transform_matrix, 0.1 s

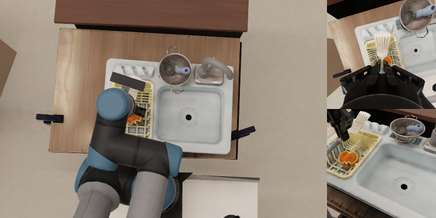R 231 95 133, 13 -3 -99, -25 -97 0, 9. Camera 17 -17 1539, 15 0 -99, 6 -100 1
matrix: 0.958 -0.254 0.130 0.231 -0.252 -0.967 -0.034 0.095 0.134 0.000 -0.991 0.133; gripper: 0.009

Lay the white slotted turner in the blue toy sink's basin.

matrix: 0.928 -0.351 0.126 0.232 -0.347 -0.936 -0.055 0.088 0.138 0.008 -0.990 0.149; gripper: 0.000
